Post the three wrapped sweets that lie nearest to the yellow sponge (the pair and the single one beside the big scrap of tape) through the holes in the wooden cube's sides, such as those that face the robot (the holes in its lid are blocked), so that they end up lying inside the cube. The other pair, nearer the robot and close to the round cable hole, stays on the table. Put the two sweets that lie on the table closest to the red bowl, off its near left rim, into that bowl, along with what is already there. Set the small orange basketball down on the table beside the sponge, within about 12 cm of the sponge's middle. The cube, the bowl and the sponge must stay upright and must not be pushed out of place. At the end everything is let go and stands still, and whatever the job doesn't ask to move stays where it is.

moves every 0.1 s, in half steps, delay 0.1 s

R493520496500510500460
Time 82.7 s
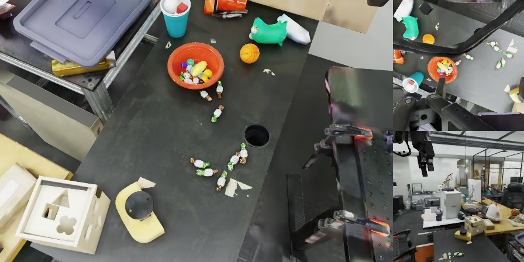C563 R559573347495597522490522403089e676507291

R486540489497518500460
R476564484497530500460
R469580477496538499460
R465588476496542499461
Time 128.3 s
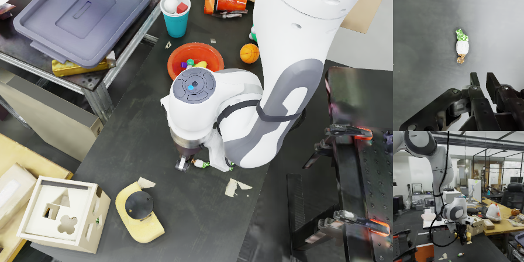C563 R497696329496600503467501405016e559536326

R513508507493500496500
R508508503494498497500
R508508503494498497500
R508510503493498496500
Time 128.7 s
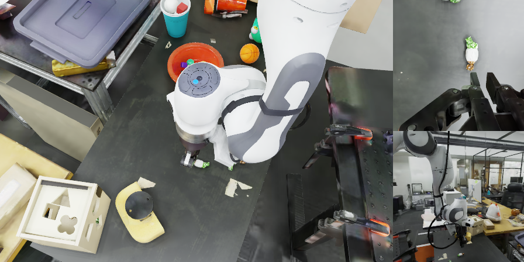C563 R500697331498600502466501406016e560536328

R507510501493498496500
R506510503494500497500
R501508499494498497500
R497508494494498497500
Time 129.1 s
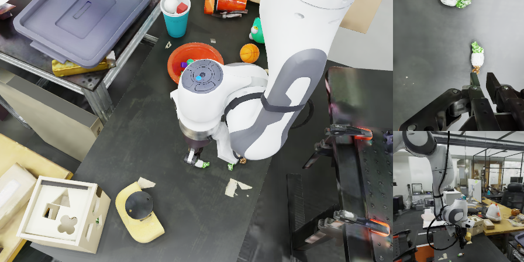C563 R502697333499600501466501406016e561536329

R493506493494498497500
R492506491
R492506491
R493506493
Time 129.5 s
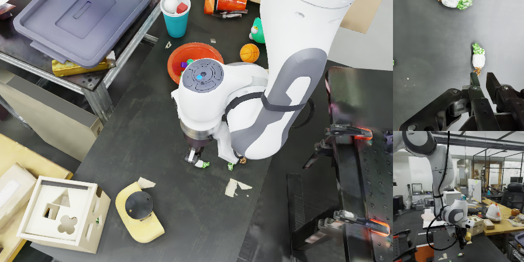C563 R503697333499600501465501406016e561536330

R493506496
R493506499
R492506500
R493508501
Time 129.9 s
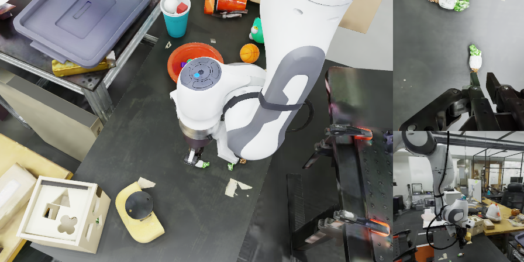C563 R503697332500600499466499406016e561537330

R494506500
R497504500
hold
hold
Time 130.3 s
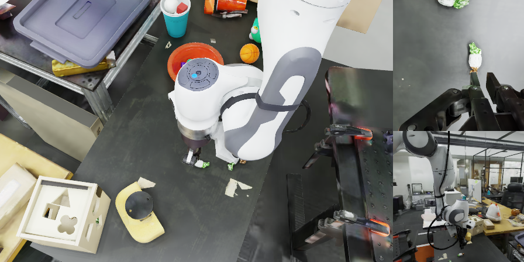C563 R502698332500600499466499406016e561538331

hold
hold
R514512497501500501510
R527524493501500501510
R540540489501500501508
